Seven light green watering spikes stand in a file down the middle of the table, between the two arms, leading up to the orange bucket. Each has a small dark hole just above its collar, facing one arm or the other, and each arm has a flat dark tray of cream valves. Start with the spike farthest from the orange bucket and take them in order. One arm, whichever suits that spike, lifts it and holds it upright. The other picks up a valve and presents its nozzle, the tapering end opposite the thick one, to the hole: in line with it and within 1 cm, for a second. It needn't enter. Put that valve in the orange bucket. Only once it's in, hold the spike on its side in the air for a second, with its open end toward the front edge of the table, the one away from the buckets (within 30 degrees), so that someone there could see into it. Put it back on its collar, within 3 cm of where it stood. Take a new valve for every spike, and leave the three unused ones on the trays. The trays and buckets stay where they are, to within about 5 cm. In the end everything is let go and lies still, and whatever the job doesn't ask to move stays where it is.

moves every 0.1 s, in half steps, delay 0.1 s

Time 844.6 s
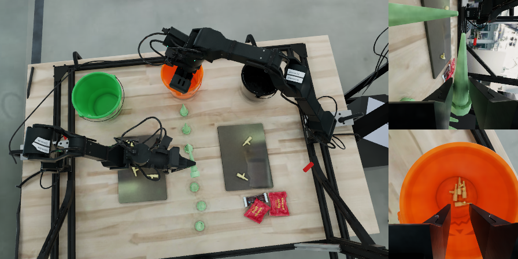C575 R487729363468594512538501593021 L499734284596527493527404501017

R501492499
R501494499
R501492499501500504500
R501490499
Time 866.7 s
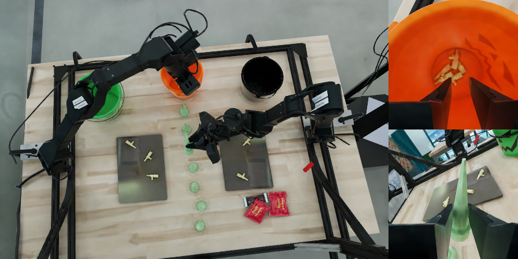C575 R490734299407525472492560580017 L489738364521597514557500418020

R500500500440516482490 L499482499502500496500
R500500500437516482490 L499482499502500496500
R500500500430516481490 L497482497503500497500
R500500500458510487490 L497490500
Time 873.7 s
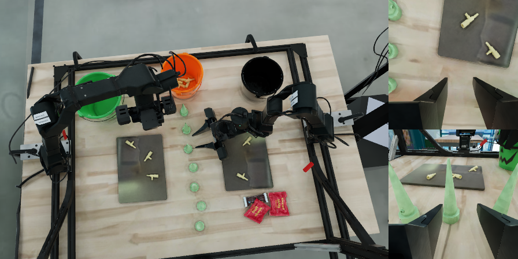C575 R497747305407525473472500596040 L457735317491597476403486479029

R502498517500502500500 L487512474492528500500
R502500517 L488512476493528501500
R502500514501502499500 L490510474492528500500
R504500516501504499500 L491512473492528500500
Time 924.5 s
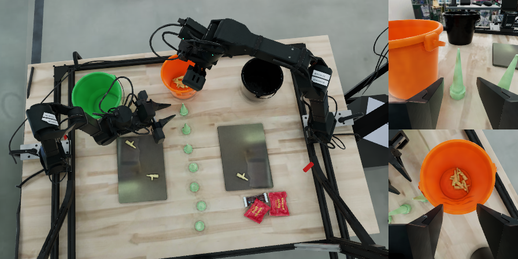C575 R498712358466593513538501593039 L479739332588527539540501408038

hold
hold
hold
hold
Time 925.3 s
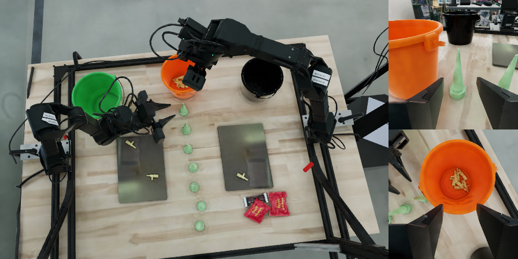C575 R498712358466593513538501593039 L479739332588527539540501408038

done
